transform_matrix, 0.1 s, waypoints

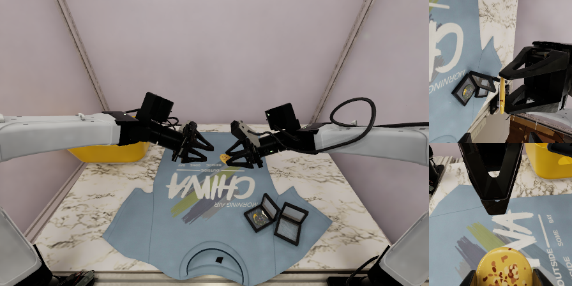R 300 -55 182, 0 91 -41, 100 -2 -7, 42. L 298 20 203, 0 -89 -45, 4 -45 89, 44. Camera -85 -1 561, 77 -1 -64, 0 -100 1
right matrix: 0.070 0.998 -0.005 0.300 0.408 -0.024 0.913 -0.055 0.910 -0.066 -0.409 0.182; gripper: 0.042
left matrix: 0.999 0.036 0.002 0.298 0.018 -0.453 -0.891 0.020 -0.031 0.891 -0.454 0.203; gripper: 0.044

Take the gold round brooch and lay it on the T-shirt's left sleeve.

right matrix: 0.020 1.000 -0.014 0.302 0.373 0.005 0.928 -0.053 0.928 -0.024 -0.373 0.192; gripper: 0.038
left matrix: 1.000 0.027 0.001 0.296 0.013 -0.445 -0.896 0.019 -0.024 0.895 -0.445 0.209
